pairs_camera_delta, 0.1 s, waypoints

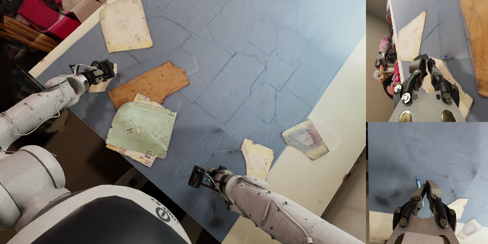R 109 200 793, -33 -2 95, 34 -93 10, 0. L -322 -247 916, 49 -57 65, 30 82 49, 0. Camera 882, 0 -23 -97

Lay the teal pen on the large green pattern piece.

R: position x=+6 y=+5 z=+1 rotation rx=+0.2 ry=+0.0 rz=+0.3 grip=+14 | L: position x=+0 y=+0 z=+0 rotation rx=-0.1 ry=+0.1 rz=+0.0
